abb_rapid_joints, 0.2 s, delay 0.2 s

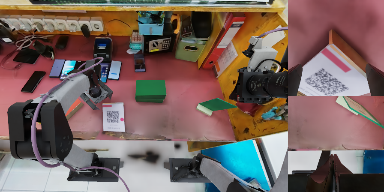R joints -20 73 97 -83 -10 -17, 231 -292 311, 53 0 -85, 0 -100 0, 0. L joints 1 99 67 -50 -8 -48, 310 231 62, 13 14 -98, 75 -66 0, 79. Camera 31 12 694, 45 0 -89, 1 -100 1
T_ROB_R: MoveAbsJ [-19.9,73.5,97.4,-83.5,-10.4,-17.3], vmax, fine, tool0;
T_ROB_R: g_MoveTo 0.0;
T_ROB_L: MoveAbsJ [0.5,99.4,66.6,-49.5,-8.2,-47.6], vmax, fine, tool0;
T_ROB_L: g_MoveTo 78.6;

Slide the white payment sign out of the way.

T_ROB_L: MoveAbsJ [0.5,101.0,61.9,-43.1,-8.3,-47.7], vmax, fine, tool0;
T_ROB_L: g_MoveTo 78.9;
